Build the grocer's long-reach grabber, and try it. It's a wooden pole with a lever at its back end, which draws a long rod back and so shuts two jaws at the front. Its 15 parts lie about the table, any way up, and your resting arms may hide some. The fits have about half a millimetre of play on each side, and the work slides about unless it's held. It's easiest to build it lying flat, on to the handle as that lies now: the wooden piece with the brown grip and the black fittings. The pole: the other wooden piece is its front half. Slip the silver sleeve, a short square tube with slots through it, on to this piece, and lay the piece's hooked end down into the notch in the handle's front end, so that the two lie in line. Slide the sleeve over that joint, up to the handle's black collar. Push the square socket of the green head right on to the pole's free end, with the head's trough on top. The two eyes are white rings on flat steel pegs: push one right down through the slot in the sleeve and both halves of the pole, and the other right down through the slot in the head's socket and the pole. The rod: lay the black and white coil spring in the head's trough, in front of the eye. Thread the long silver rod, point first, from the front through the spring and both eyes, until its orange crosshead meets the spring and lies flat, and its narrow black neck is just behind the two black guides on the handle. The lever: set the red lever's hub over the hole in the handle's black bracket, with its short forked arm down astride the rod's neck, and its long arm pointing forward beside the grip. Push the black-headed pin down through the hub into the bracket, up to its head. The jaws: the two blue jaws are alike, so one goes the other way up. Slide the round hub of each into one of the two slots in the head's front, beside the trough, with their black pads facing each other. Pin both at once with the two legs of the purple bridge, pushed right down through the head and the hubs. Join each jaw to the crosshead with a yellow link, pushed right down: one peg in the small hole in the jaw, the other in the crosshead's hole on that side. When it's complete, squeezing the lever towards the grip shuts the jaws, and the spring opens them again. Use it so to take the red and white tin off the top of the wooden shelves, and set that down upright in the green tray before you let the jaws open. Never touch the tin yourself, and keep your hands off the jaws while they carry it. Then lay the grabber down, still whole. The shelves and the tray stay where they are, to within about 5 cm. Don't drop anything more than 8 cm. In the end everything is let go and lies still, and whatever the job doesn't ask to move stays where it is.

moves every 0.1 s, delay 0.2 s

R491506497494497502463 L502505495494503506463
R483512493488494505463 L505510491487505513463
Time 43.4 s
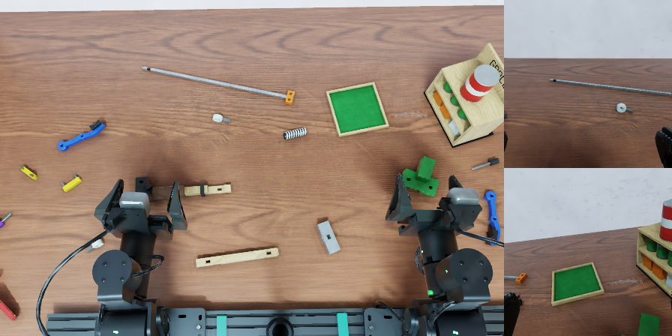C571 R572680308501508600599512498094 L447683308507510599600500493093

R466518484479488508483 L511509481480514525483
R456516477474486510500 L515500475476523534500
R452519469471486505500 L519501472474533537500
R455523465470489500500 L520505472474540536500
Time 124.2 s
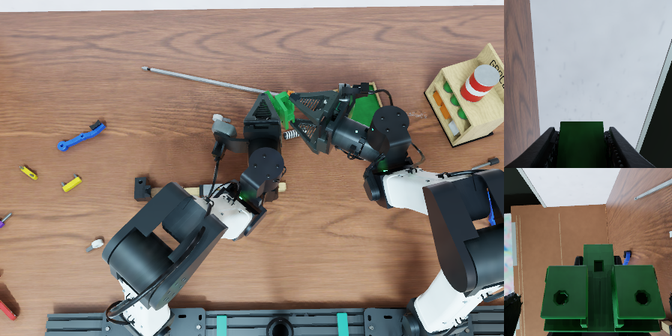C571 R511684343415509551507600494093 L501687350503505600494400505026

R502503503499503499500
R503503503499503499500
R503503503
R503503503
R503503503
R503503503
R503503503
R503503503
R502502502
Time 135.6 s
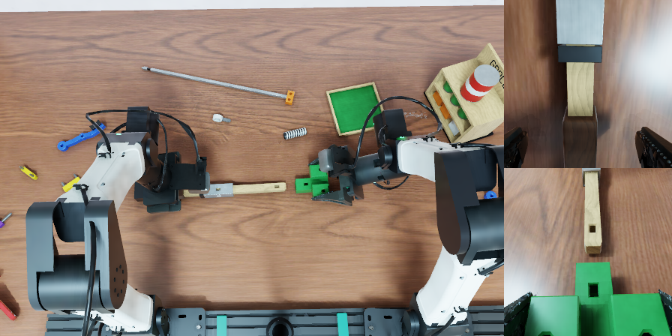C571 R524719317413550498497499600074 L452722314518598500504499400067

L503508500
L503508500
L503506500
L503505501
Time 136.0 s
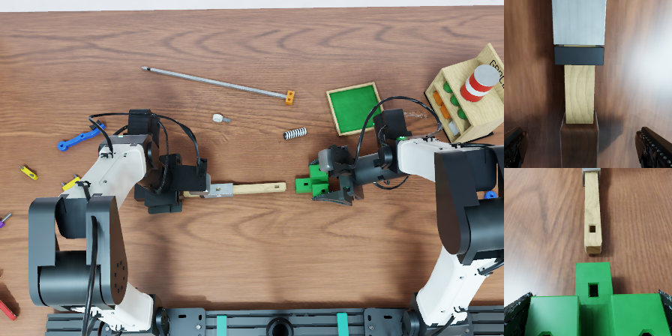C571 R524719317413550498497499600074 L452724314518598500504499400067

L503503501
L503502500
L503501500
L503501500
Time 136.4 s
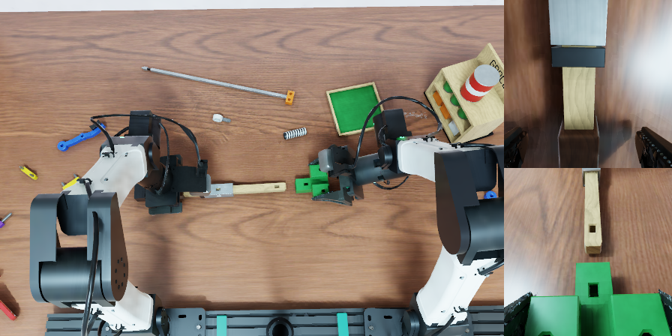C571 R524719317413550498497499600074 L452725314518598500504499400067

L503501501
L503501501
L502501501
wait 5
L501500500500500500460
L501500500500501500460
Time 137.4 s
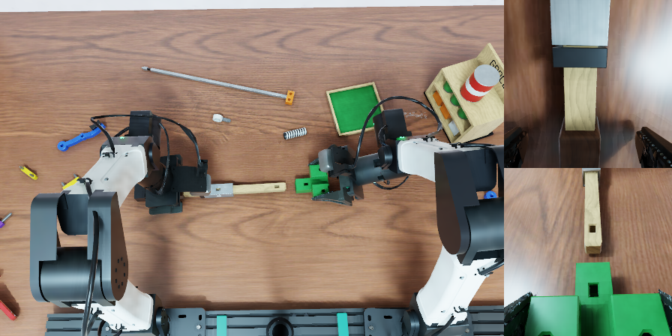C571 R524719317413550498497499600074 L452725314518598500504499400067

L501500500500501500460
L501500500500501500472
L501500499500501500479
L501500499500501500479
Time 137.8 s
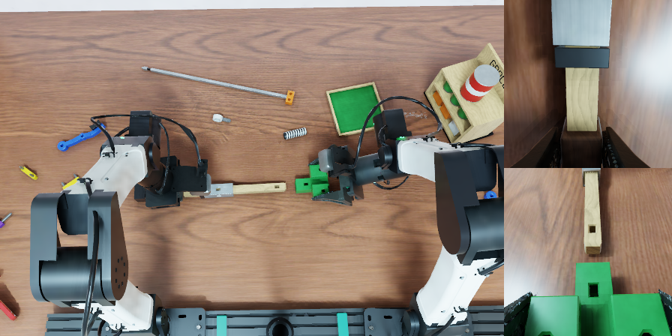C571 R524719317413550498497499600074 L452725314518598500504499400022

L501500499500501500479
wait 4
R499500500500500500508
R498500500
R495500500
R493500499
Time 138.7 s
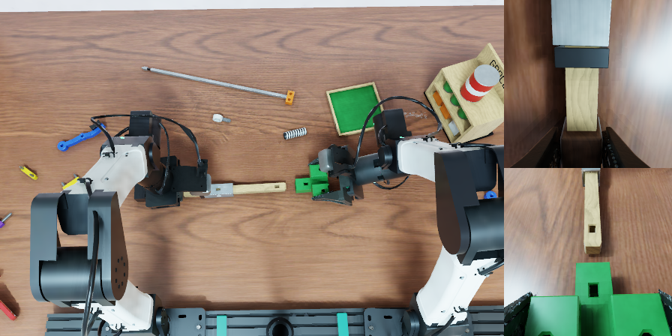C571 R524719317413549498497499600074 L452725314518598500504499400022

R492500499
R492500499
R493500499
R493500499
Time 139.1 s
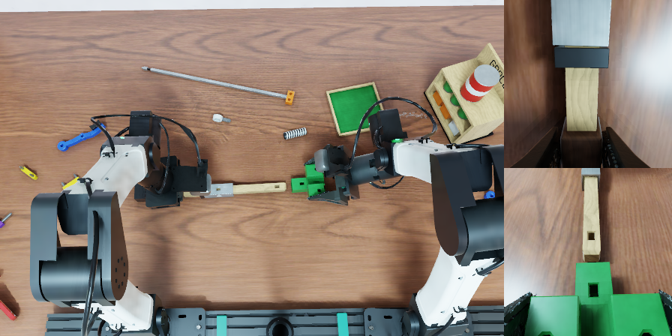C571 R521719318413549498496498600074 L452725314518598500504499400022

R494500500
R495500500
R495500500
R494500500
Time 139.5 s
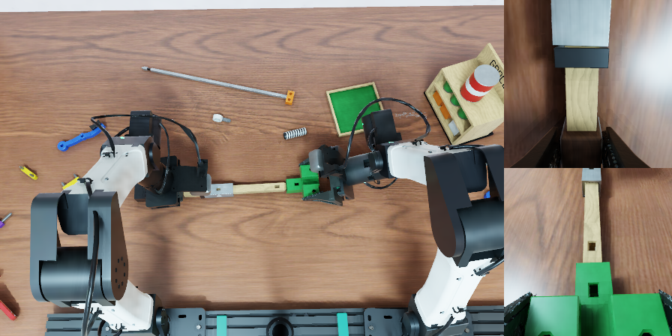C571 R518719317412548497496499600074 L452725314518598500504499400022

R495500500
R495500500500501497500
R495500500500501497500
R495500500501501497500
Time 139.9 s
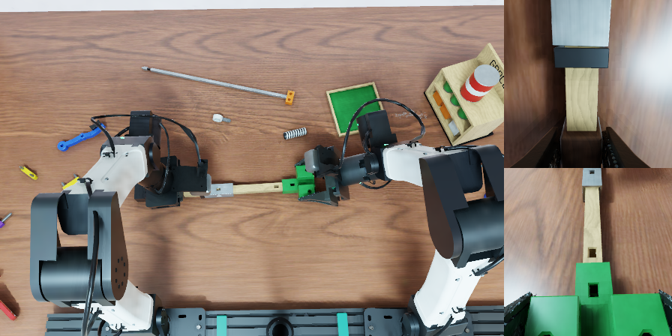C571 R516719317412547497496500600074 L452725314518598500504499400022

R495500501501502497500
R494500501500502496500
R496500500500502496500
R495500501501502496500
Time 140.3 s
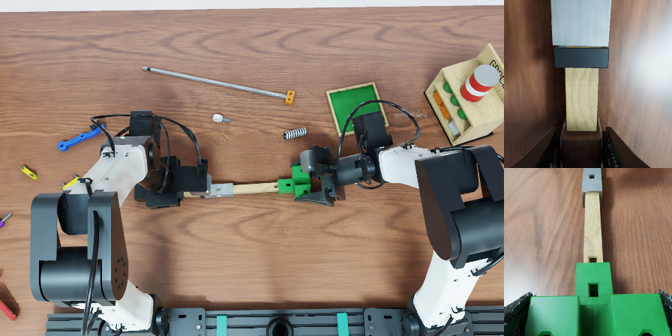C571 R513719317412547497496500600074 L452725314518598500504499400022

R495500501501502496500
R496500501501502495500
R496500501501502495500
R495500502501502495500
